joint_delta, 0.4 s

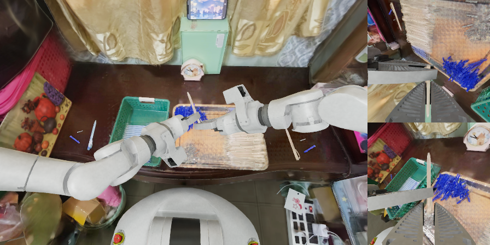R joints 39 -59 -109 -102 108 -35 6, 534 -34 139, 22 65 -73, 57 -69 -45, 25. L joints -44 48 138 -130 41 41 -15, 560 -17 158, 68 -51 -52, 1 72 -69, 9. Camera 241 -4 722, 46 5 -89, 6 -100 -2

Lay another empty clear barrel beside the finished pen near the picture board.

R519479501496487473523501 L490511507503498480505497
